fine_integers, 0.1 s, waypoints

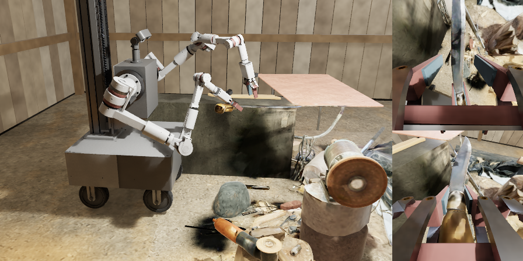R 560 -10 585, 67 44 -60, 55 -84 -1, 25. L 637 29 649, 28 12 -95, 40 -91 0, 60. Camera 525 -1838 1114, -10 93 -34, 99 11 0
55999,-1015,58498,-24895,-7388,-12394,2492,63678,2862,64877,-29754,-6283,-4631,5966

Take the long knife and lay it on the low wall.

55962,-970,58449,-24918,-7351,-12383,0,63884,2919,63958,-29736,-6357,-4683,6122
